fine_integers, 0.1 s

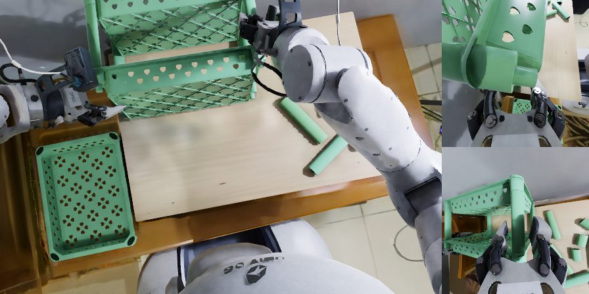R 524 -99 459, 72 20 -67, -6 -94 -34, 46. L 463 180 378, 13 -84 -53, -99 -15 0, 54. Camera 201 27 1153, 15 -3 -99, -20 -98 0
52392,-9948,45921,-26087,2759,-10908,4570,46336,17998,37818,17475,-15036,9714,5382

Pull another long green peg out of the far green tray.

52301,-9940,46014,-26067,2732,-10905,116,46314,17982,37825,17471,-15041,9711,1282
